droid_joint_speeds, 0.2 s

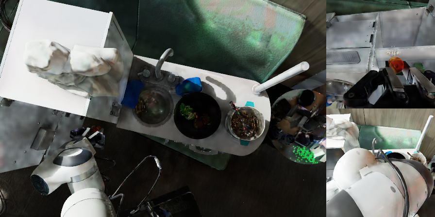R joints -23 23 30 -130 -88 144 118, 578 13 10, 41 -41 -81, 64 77 -6, 32. Camera 406 -201 1051, 16 -6 -99, -33 -95 0

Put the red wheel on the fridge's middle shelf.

[0.15, 0.28, -0.07, 0.25, -0.43, -0.15, 0.34, 1.00]
